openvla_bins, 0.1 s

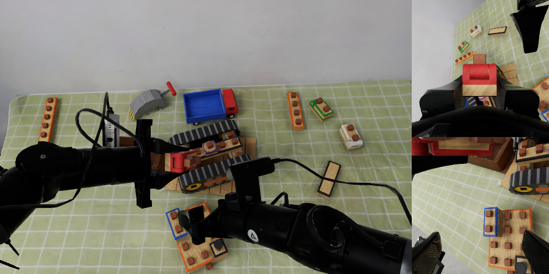R -2 131 529, -60 7 80, 79 -10 60, 81. L -44 40 532, 81 -4 59, -2 99 10, 31. Camera 711, -5 -54 -84

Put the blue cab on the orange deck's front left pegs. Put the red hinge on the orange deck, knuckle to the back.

131 124 122 133 118 136 208 129 129 127 128 129 129 45
